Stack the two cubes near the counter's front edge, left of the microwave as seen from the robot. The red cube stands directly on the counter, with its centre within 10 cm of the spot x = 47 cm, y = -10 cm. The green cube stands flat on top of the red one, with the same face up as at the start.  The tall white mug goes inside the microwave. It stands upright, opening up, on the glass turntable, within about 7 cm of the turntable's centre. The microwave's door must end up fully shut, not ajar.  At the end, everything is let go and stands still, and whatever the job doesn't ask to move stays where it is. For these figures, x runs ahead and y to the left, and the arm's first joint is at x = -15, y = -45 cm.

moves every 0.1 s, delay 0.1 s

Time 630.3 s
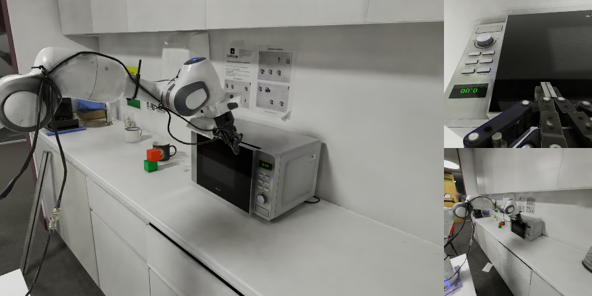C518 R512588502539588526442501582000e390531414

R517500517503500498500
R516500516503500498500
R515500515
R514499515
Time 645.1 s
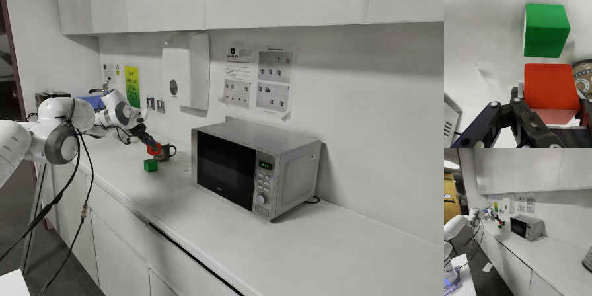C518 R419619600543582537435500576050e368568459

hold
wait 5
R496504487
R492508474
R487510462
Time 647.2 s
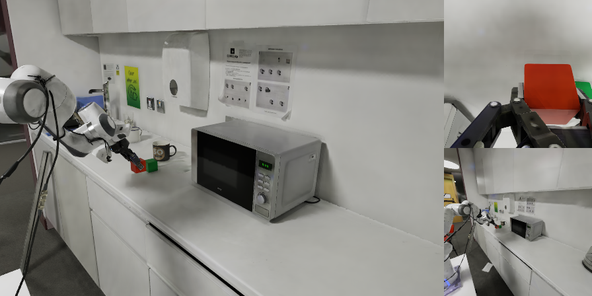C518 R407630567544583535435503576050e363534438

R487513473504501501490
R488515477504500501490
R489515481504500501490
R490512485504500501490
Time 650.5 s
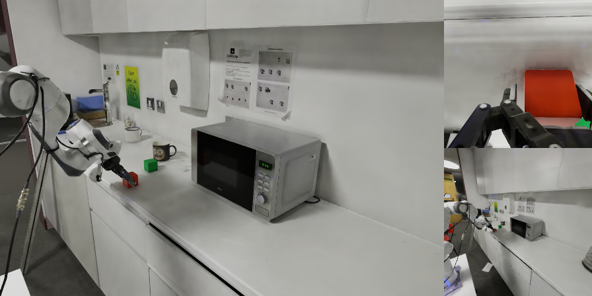C518 R402642554543582537435500576066e360530433

R501492502
R501492502
R501493501
R501494500
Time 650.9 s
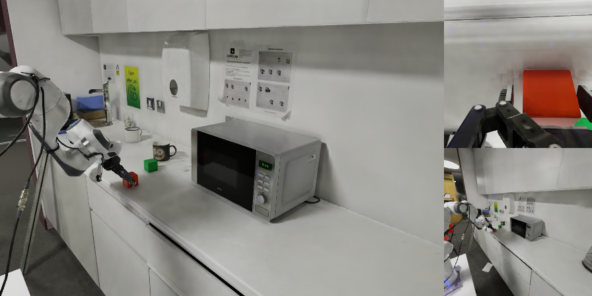C518 R402642554543582537435499576073e360531434

R500496498
R500498498
R501499497
R495489492
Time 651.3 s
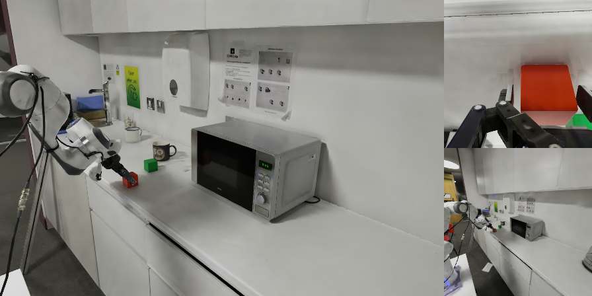C518 R402641555543582538435499576073e360530433

R489479488
R483462492500499500515
R480449496500500500515
R487456511499500500512
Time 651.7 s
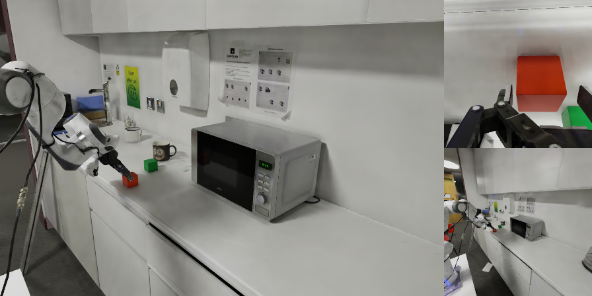C518 R399635555544582537436499577080e359528431

R496469524
R505483537
R511495547
R514501554499501500500
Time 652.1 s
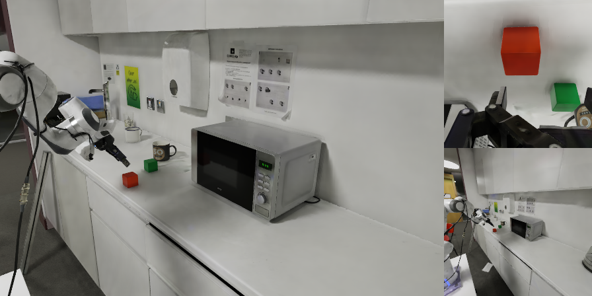C518 R397622559544582537436499577087e357526428

R516504558
R517505561
R518506561
R518506558
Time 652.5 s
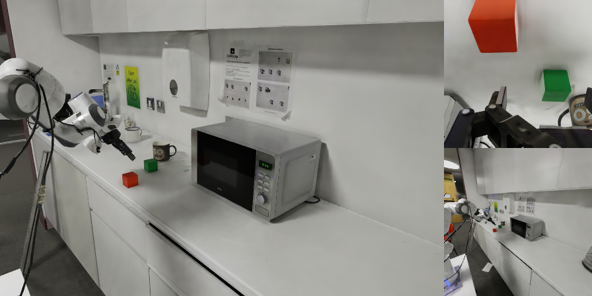C518 R399620572544583535437500578087e359533437

R516507547
R517513539501500499500
R517517532
R517519527
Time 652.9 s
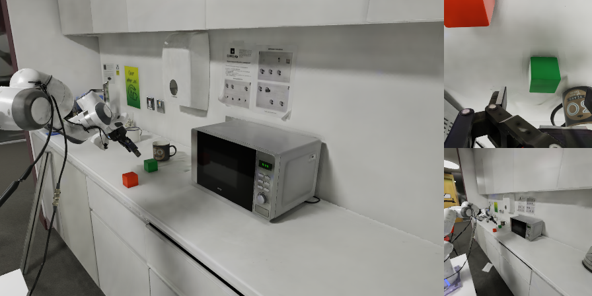C518 R402621583544582535437500578087e361542445

R516519524
R514517521
R513514518
R511512516
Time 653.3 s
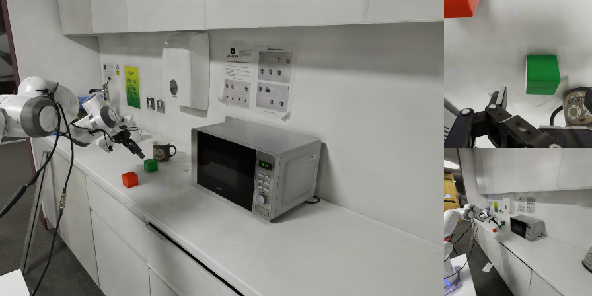C518 R405625587545582535438500578087e362548450

R511512515
R511512514
R510512513
R509510511
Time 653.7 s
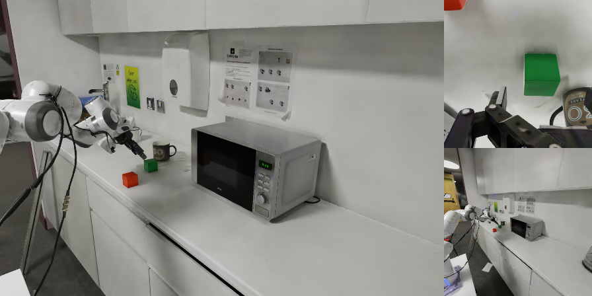C518 R407626590545582535438500578087e363551452

R508508510
R507507508
R506506507
R506506506
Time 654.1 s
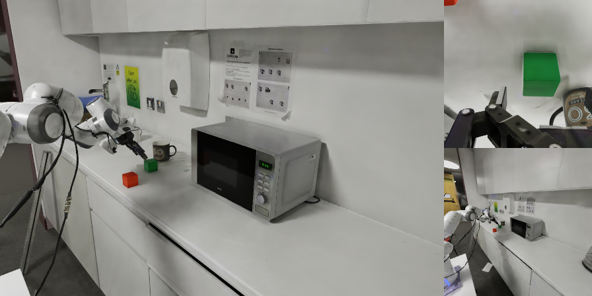C518 R407627591545582536438500578087e363552453

R506507506
R505506505
R503505504
R501502503
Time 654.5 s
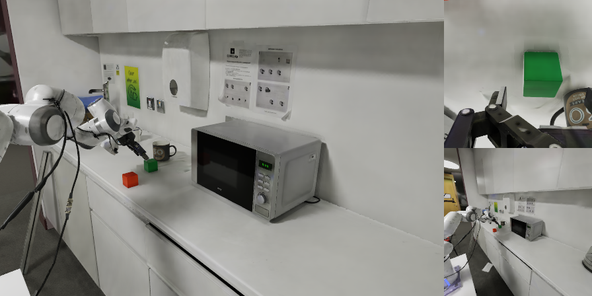C518 R409629592545582535438500578087e364554453

R499500502
R499498501
hold
hold
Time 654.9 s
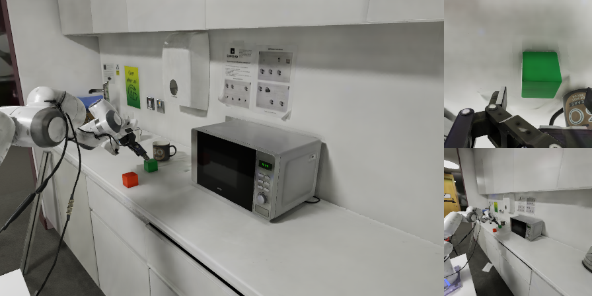C518 R409629593545582536437500578087e364555454

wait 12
R506512503
R512524508
R518535513
R521539519
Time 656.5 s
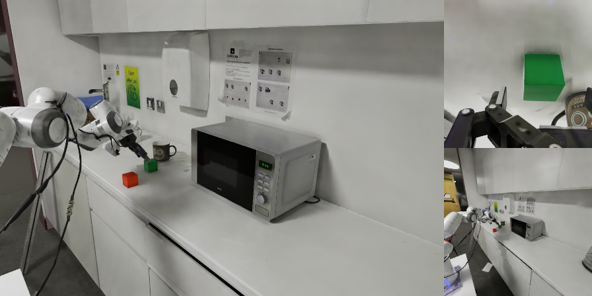C518 R410630592545582535437500578087e364556454

R517530521
R511517520
R506506518503499499500
R502499515503499499500
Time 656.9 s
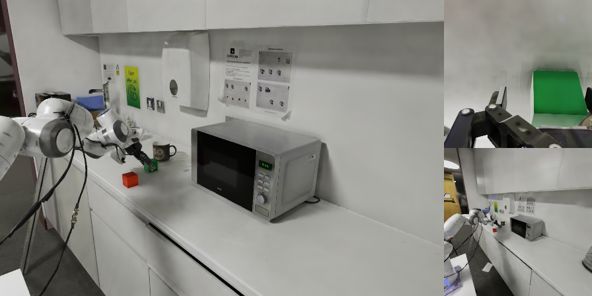C518 R415641594544583533438502578087e367564458

R501497513503499499500
R501498511503499500460
R501500510502500500460
R500501508502500500460
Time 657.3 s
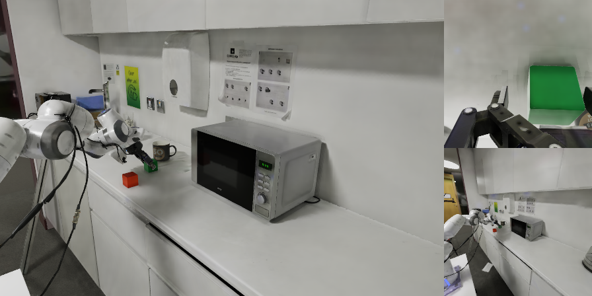C518 R415640595544583534438501578079e367565458

R500502506502500499460
R500501504501500499460
R500500503501500499460
R500499501500500499460
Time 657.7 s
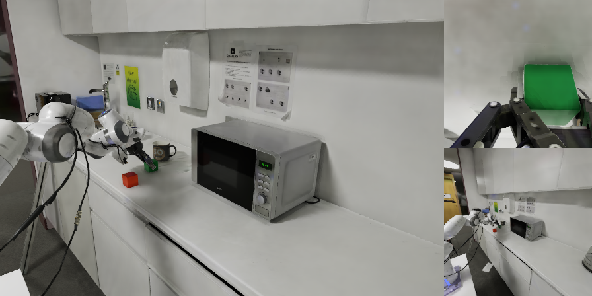C518 R415641597544582535438500578051e367568459

R500499500500500499460
R500500499500500500460
hold
hold
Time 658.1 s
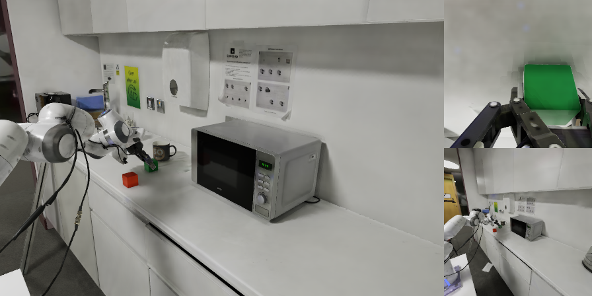C518 R415641597545582536438500578051e367568459

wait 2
R500477499
R500455499
R500456498
R500466495
R499482492
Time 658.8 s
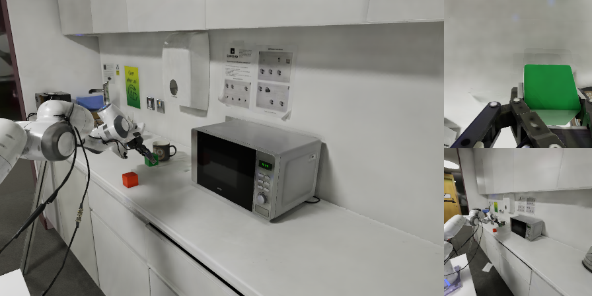C518 R415634599545581538437498578051e367567459

R498494492497500500490
R497499492496500500490
R497499492496500500490
R497498493
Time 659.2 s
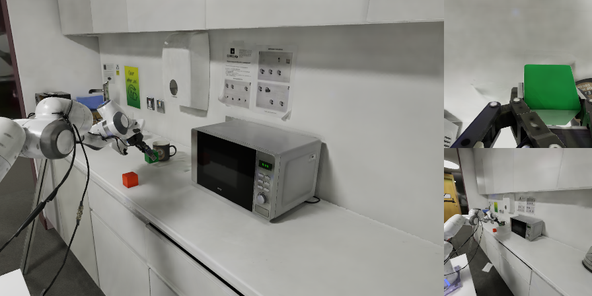C518 R416630599545581537437499578051e366565458

R497497495
R498496496
R499497497
R500499498
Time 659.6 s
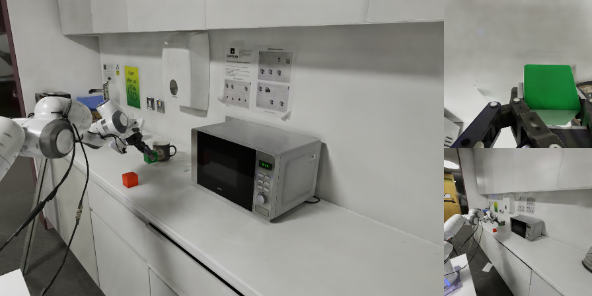C518 R415630598545582536437500578051e366564458

R500501498
R501502499
hold
hold
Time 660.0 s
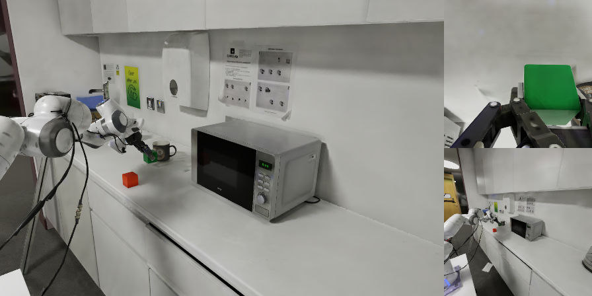C518 R415629597545582535437501578051e366564458

hold
hold
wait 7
R497490492
R494480482
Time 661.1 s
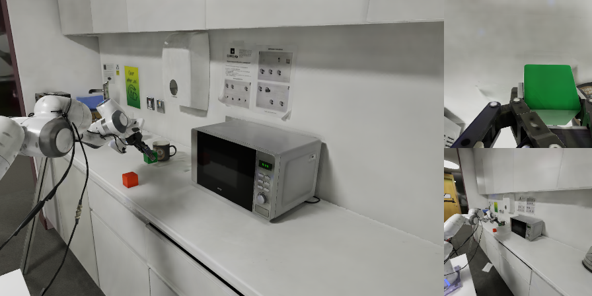C518 R415629597545582535437501578051e366562457

R488469462
R484461445
R483469436500500500490
R483480431
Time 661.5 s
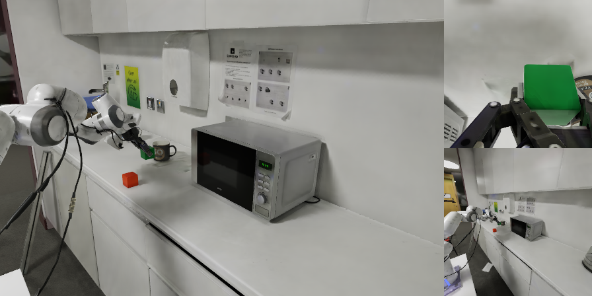C518 R412621591544582537436500577051e365552451

R484491431500500501490
R489499445
R491503447
R492504449501500500490
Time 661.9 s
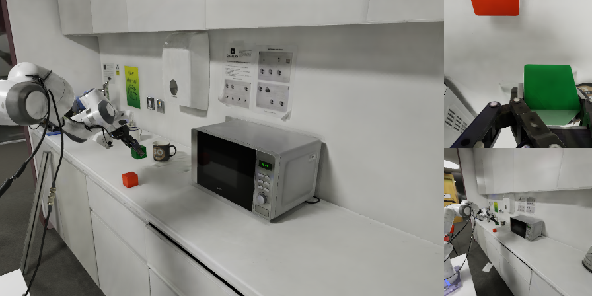C518 R407617577543583537434501575051e362536440

R491504449
R493501457
R495506464
R497510472
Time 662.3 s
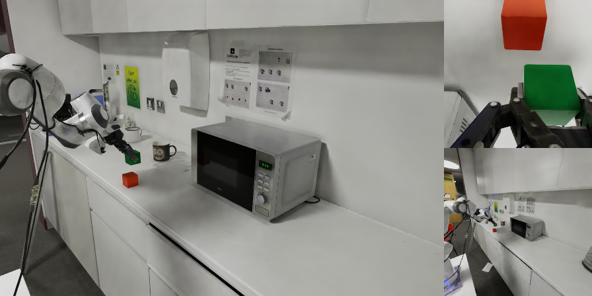C518 R403619564542583537433501574051e360529431

R499514478503502500490
R500514483503502500490
R501512488503502500490
R502507491502502500490
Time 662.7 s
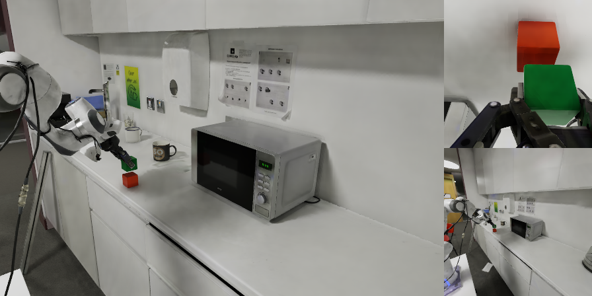C518 R401623557542583537432501574051e359526427

R502505495502502499490
R503503498503502499490
R504504501503502499490
R504505502503503500490
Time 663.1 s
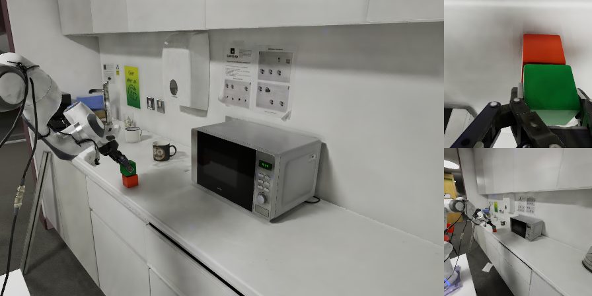C518 R401627554541583537432501573051e359525426

R504504503502503500490
R504502504502503500490
R504501504502502499490
R504501504502502499490
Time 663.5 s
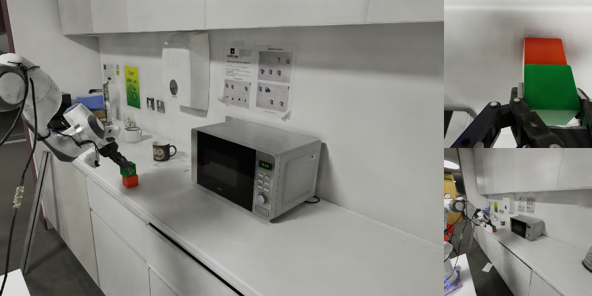C518 R401628553541583537432501573051e359525426

R504501504502502499490
R504501504502503500490
R503501504502502500490
R503501505
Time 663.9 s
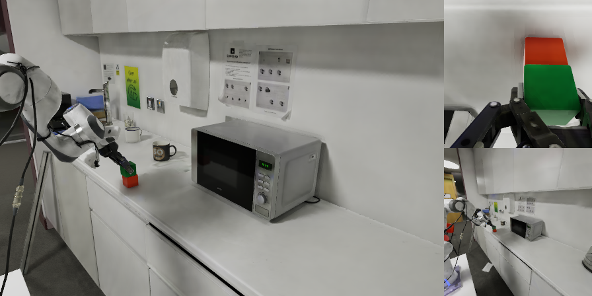C518 R401628553542583537433501574051e359525426

R502501505
R502501504
R501501504
R501501503
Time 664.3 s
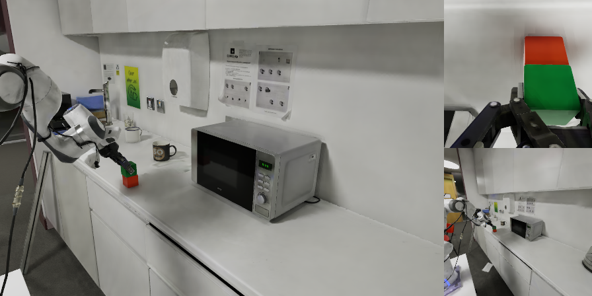C518 R402628553542582538433500575051e359525426

R501501503
R501501503
R500501502
hold
hold
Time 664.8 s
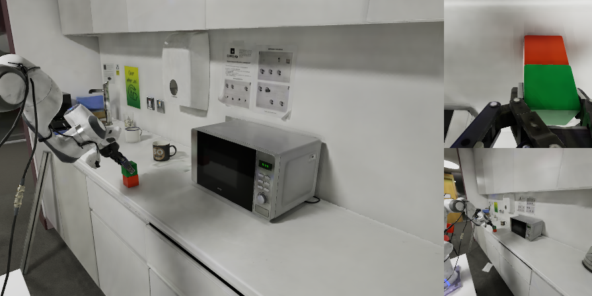C518 R402628554543582538433500575051e359526427

hold
hold
R499501499500500500522
R499501499500500500522
R499501499500500500522
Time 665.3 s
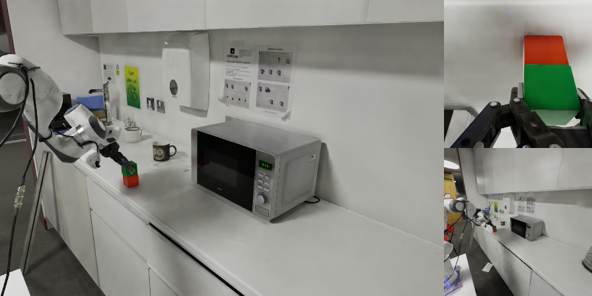C518 R402628554543582538433500575054e359526427

R500500499500500500516
R500497500500500500506
R500495500
R500495500
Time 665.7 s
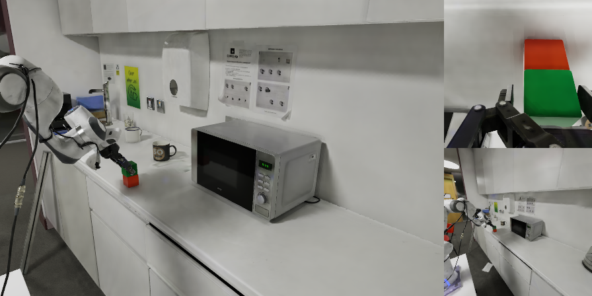C518 R402630554542582538433500575073e359526428

R500496499
R500497499
R500497498
R500498498
R500498498
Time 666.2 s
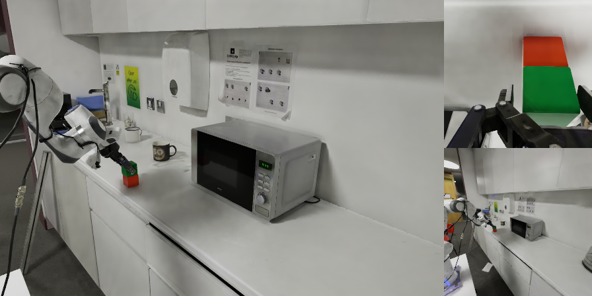C518 R402629555543582538433500575073e359526427

R495489493
R489480488
R483463482499500500514
R479451475498501500514
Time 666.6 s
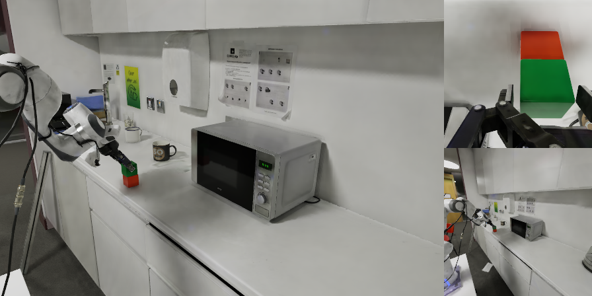C518 R401625555543581540433499574074e358525425

R479441473497500500512
R481437473
R487456477497499500500
R493478481497499501500
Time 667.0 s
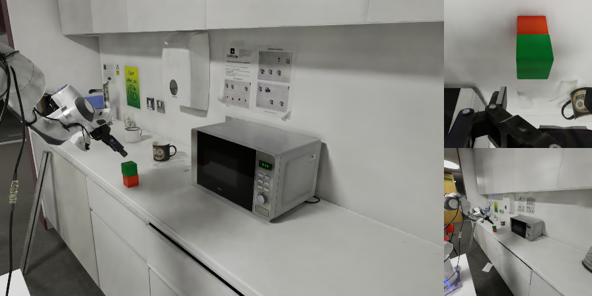C518 R396607552543581540434498575087e355520416

R496499485496499501500
R498509489496499501500
R499511492496500501500
R499508494497500501500
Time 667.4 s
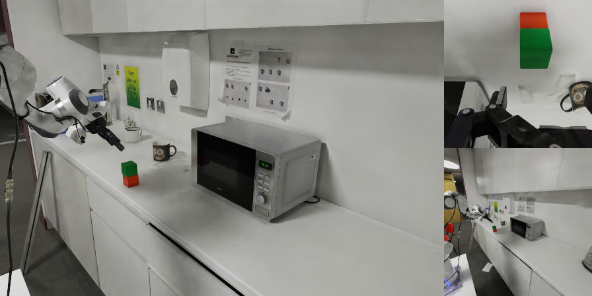C518 R395602549543581540434498575087e354518411

R499505496
R499502498
hold
hold
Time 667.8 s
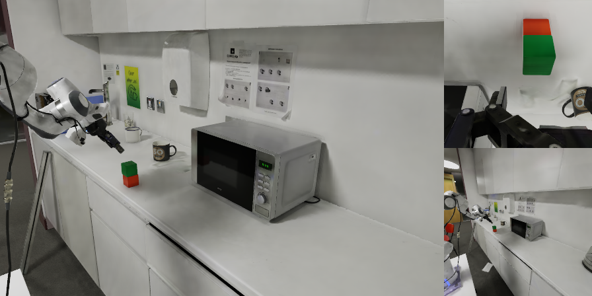C518 R394604548543582538434499575087e354518411

hold
hold
hold
hold
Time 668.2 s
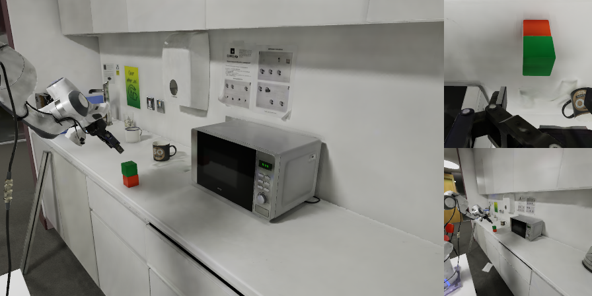C518 R394604547543582538434500575087e354518411

hold
hold
hold
hold
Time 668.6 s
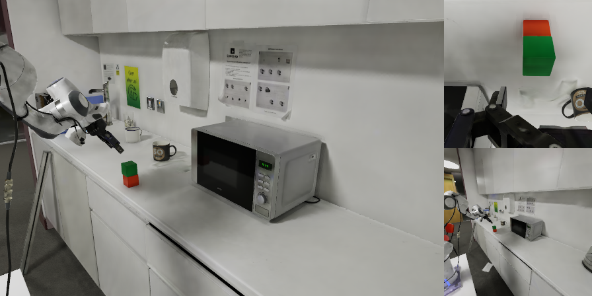C518 R394604547543582538434500575087e354518411

hold
hold
hold
hold
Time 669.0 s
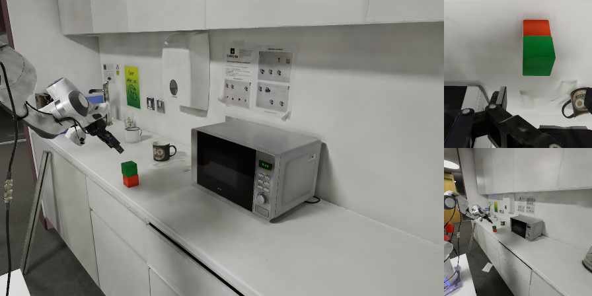C518 R394604547543582538434500575087e354518411

done
